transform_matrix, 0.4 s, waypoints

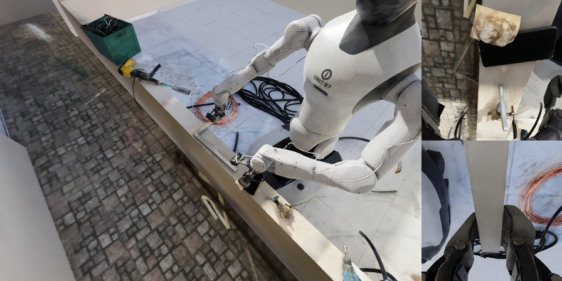R 244 -482 9, -1 1 -100, 23 -97 -1, 26. L 376 45 137, 6 -10 -99, -95 -32 -3, 120. Camera 742 273 1092, -26 -47 -84, -87 49 0
right matrix: 0.972 0.234 -0.012 0.244 0.234 -0.972 0.012 -0.482 -0.009 -0.015 -1.000 0.009; gripper: 0.026
left matrix: 0.317 -0.946 0.062 0.376 -0.942 -0.322 -0.097 0.045 0.111 -0.028 -0.993 0.137; gripper: 0.120

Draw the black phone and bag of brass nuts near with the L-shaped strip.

right matrix: 0.973 0.232 -0.010 0.245 0.232 -0.973 0.010 -0.482 -0.008 -0.012 -1.000 0.009; gripper: 0.000
left matrix: 0.315 -0.947 0.061 0.374 -0.943 -0.319 -0.096 0.044 0.111 -0.027 -0.993 0.134; gripper: 0.118
